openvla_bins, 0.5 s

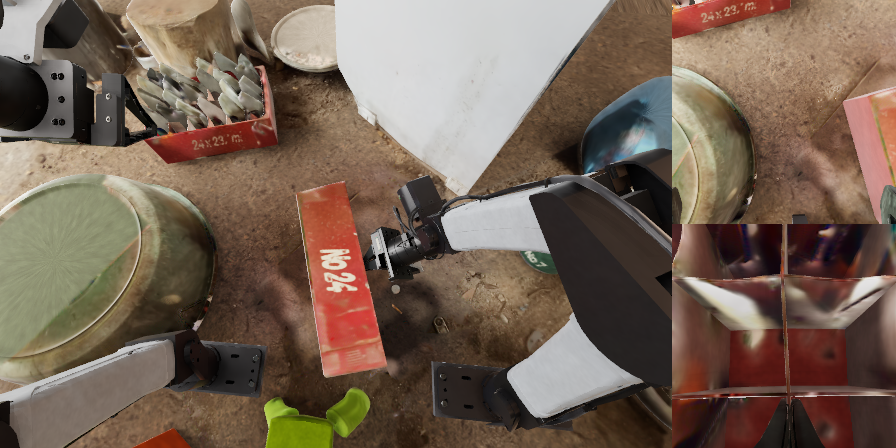R 56 89 599, -67 40 62, 19 90 -38, 2. L -269 -115 337, 7 -7 99, 100 5 -7, 98. Camera 789, -4 -39 -92

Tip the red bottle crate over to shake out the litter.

106 117 105 135 146 111 1 128 128 128 128 128 128 255
